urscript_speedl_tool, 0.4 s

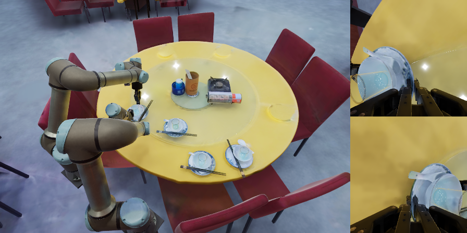R -300 1048 868, 13 87 48, 23 -50 83, 7. L -279 1048 1023, -1 87 -50, 2 50 87, 8. Camera 1127, -1 76 65, 100 1 0

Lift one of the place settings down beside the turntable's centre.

speedl(in_tool([0.022, -0.048, -0.027, -0.01, -0.07, 0.12]), a=5) # right
rq_move(254) # right
speedl(in_tool([0.014, -0.042, 0.025, 0.00, 0.07, 0.12]), a=5) # left
rq_move(255) # left
